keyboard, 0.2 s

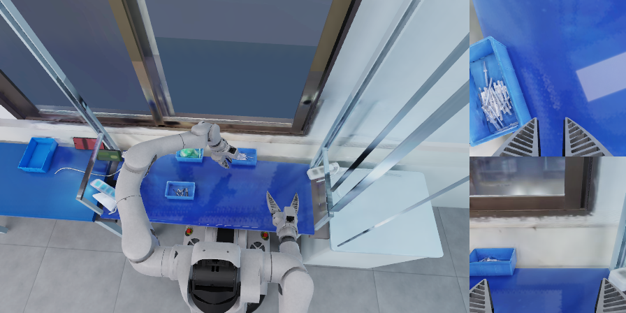R 234 1219 438, 3 39 92, 100 2 -4, 119. L -13 1326 645, 24 97 1, -40 11 -91, 27. Camera 1415, 1 89 46, 100 -1 0

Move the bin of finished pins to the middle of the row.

L> d42 f1 w21 k1 q11 l3
